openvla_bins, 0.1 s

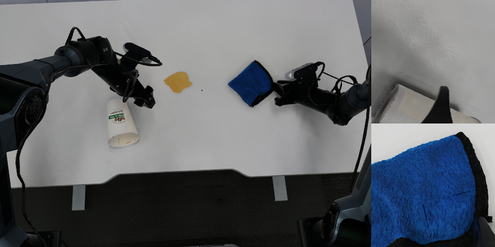R 273 -112 1007, -50 -34 80, 84 -42 35, 15. L -119 -67 894, 32 36 88, 78 43 -46, 66. Camera 942, 0 -31 -95

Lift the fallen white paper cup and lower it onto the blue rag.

128 128 128 128 128 128 37 126 129 125 128 119 121 255
